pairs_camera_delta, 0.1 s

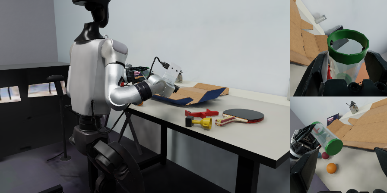R 79 -61 1044, 4 -19 98, 87 49 6, 80. L 9 -111 1195, 99 -16 2, -12 -78 -62, 47. Camera 317, 0 -97 -23

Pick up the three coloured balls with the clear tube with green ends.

R: position x=-22 y=-9 z=-10 rotation rx=+4.9 ry=-1.4 rz=+3.2 | L: position x=-3 y=-3 z=+0 rotation rx=-5.7 ry=-0.8 rz=-1.4 grip=-44
